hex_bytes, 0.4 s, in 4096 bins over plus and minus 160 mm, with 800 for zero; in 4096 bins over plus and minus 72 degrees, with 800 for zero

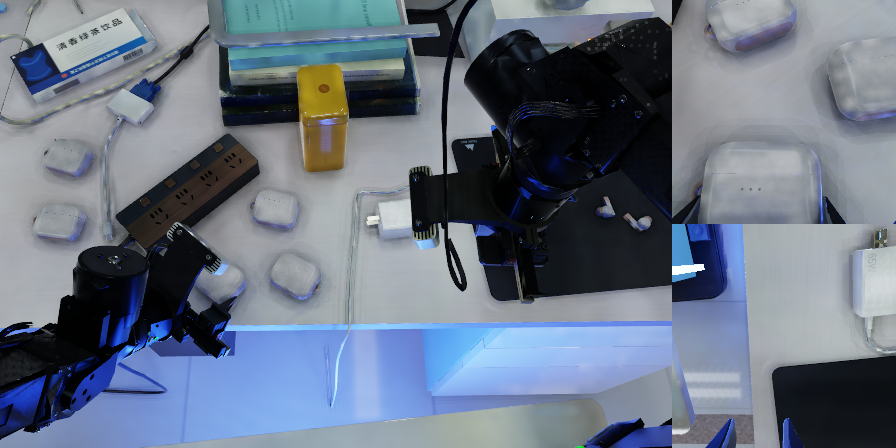R 166 515 230, -7 100 -1, -1 1 100, 24. L -138 673 236, 46 69 56, 77 0 -63, 59. Camera 688, 2 90 44, 100 -3 0

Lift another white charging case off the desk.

800800800800800800BED7F87F78028037FB8002DA
